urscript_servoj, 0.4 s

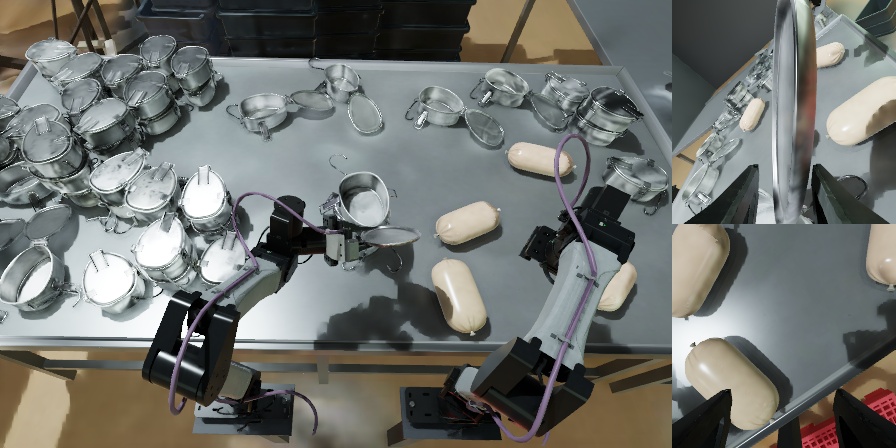R joints -35 77 80 -70 -1 1, 246 -392 270, 33 -21 -92, -57 -82 -2, 57. L joints -19 83 41 26 59 54, 295 -31 263, 19 -97 -14, -77 -5 -64, 29. Camera -125 39 969, 54 0 -84, 2 -100 2
servoj([-0.6073, 1.3410, 1.3893, -1.2133, -0.0137, 0.0104]) # right
rq_move(93) # right
servoj([-0.3344, 1.4415, 0.7077, 0.4483, 1.0288, 0.9413]) # left
rq_move(171) # left

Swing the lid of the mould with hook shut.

rq_move(94) # right
servoj([-0.2537, 1.5313, 0.9198, 0.2978, 1.1307, 0.3080]) # left
rq_move(184) # left
